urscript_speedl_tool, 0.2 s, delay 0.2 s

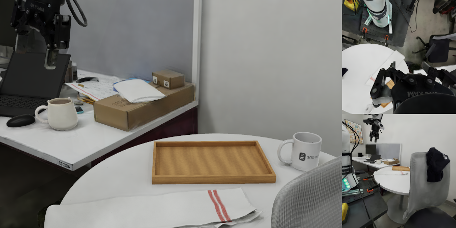R -260 168 706, -26 96 -5, -78 -18 60, 84. Camera 573, 0 36 93, 100 0 0

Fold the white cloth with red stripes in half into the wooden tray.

speedl(in_tool([-0.098, -0.087, 0.044, 0.07, -0.06, -0.24]), a=5)
rq_move(16)
